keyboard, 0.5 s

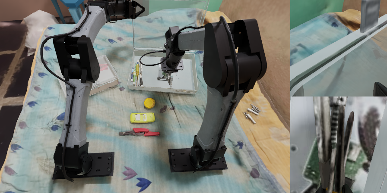R 131 555 464, -2 97 24, 100 0 9, 14. L -28 354 686, 77 27 57, 63 -18 -76, 61. Camera 603, 1 87 49, 100 -1 0

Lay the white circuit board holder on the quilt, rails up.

R> r42 w7 x14 L> x1
